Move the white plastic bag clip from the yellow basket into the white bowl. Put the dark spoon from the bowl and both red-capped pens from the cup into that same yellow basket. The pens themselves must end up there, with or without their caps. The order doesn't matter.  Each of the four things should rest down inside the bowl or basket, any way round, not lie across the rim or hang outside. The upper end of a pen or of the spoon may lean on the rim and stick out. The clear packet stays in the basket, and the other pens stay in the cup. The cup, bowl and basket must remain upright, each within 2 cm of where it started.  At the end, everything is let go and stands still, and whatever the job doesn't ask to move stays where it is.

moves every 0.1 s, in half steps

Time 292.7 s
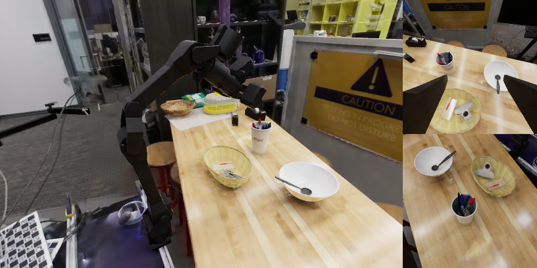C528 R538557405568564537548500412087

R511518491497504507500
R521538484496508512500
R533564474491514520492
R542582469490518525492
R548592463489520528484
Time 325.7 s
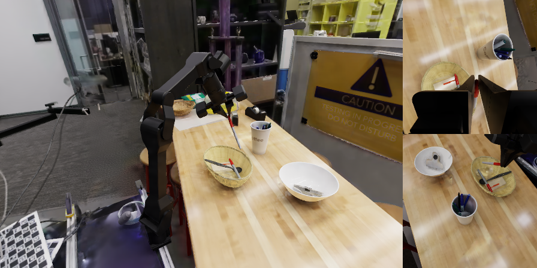C528 R521585437538589527592461499005

R450610458442484501496
R460612466442482501496
R476602477449484501496
R489588486454486503496
R497564495468490501496
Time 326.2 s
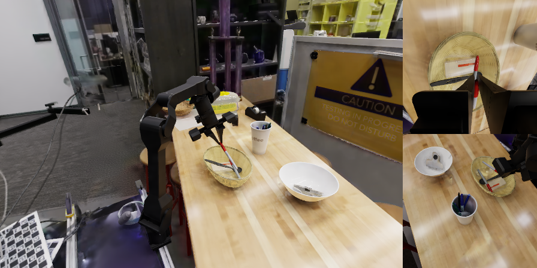C528 R514610431535593492591468528005

R499544498478492499496
R499520498490496499497
R499506498
hold
hold
R502510499504500502496
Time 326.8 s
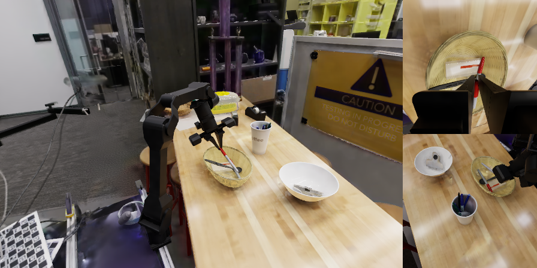C528 R514614430536592486590470532005

R502522499507500503497
R501530502509500504497
R499528503509500504496
R499524503508500505496
R499522503508500505497
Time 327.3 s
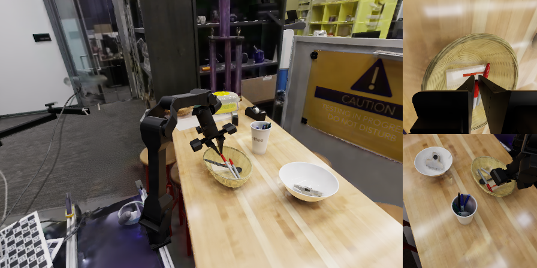C528 R514621431532594492591471529005

R500512500506500501519
R500504500502500499519
R500498500500500500516
hold
hold
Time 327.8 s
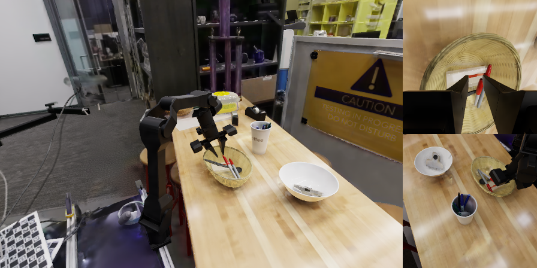C528 R514622430532595494591471529022

hold
hold
hold
hold
hold
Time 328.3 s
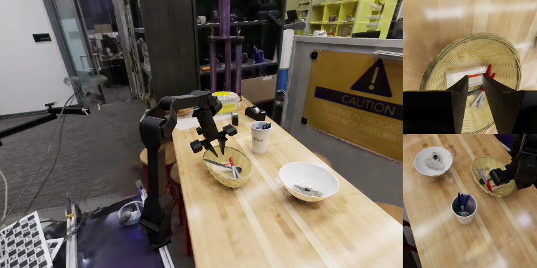C528 R514622430532595494591471529022

hold
hold
R496474500502500499500
R490446504504502500500
R486424500518512503508
R482414497531522504508
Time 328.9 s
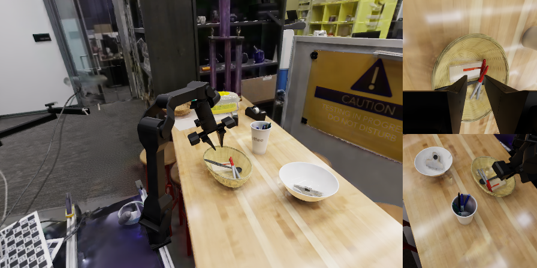C528 R512611431531595499593470522028

R483418496544532506516
R482426495549536507511
R487438494544534506513
R488446496538528504505
R491464496527518505507
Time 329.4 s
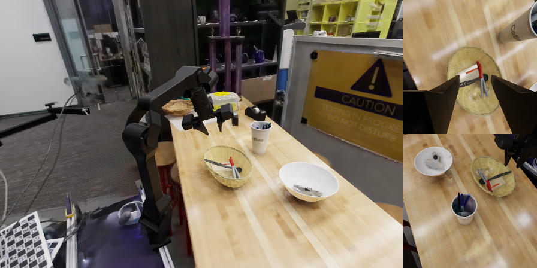C528 R509594429531592525595472486048

R494476499518512503500
R497490499508506502500
hold
hold
hold
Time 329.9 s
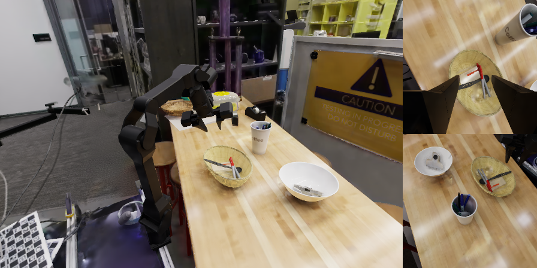C528 R508592429531591530595474480049

hold
hold
hold
hold
hold
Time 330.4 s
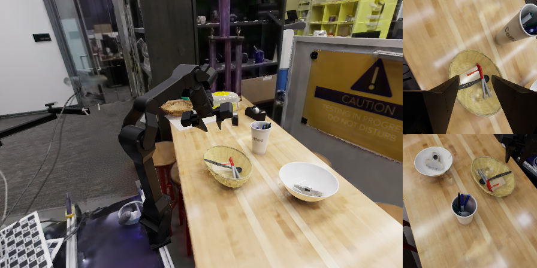C528 R508592429531590530595474480049

hold
hold
hold
hold
hold
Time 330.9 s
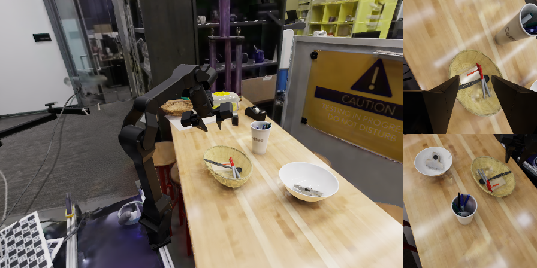C528 R508592429531591530595474480049

done
